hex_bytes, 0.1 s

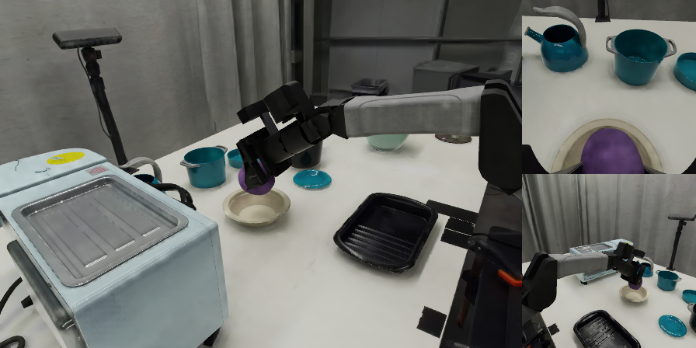R -26 349 649, -66 57 50, 60 -2 80, 51. Camera 443, -2 45 89, 100 5 0

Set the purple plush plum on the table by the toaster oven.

8018068028008008008E1
